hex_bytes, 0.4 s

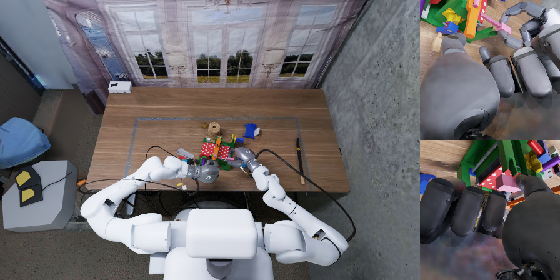R 110 1196 545, -45 89 10, -22 0 -98, 11, tips -60 -150 230, -58 -168 230, -26 -135 139, -12 -143 129, 5 -151 122. L 20 1173 488, 19 55 81, 97 -1 -22, 27, tips -68 150 218, -68 185 218, -32 147 125, -13 153 117, 9 153 118. Camera 1335, 1 88 48, 100 -1 0

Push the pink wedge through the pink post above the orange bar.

800800800800800800FFF8008008008008008008008008008008008008008008007F98058DD80E7F980EB2E800800800800800800800800800800800800800800800
